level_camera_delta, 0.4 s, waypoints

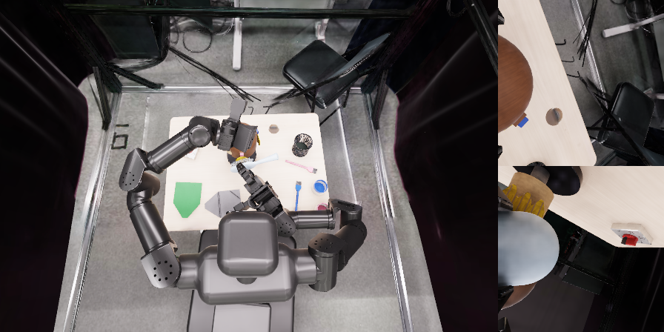R -17 1101 384, -50 21 84, -42 -91 -2, 70. L -20 989 524, 23 76 60, 93 0 -36, 105. Camera 1270, 1 94 33, 100 -1 0

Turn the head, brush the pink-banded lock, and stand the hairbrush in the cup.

R499500505501500500480 L500500500500500500501
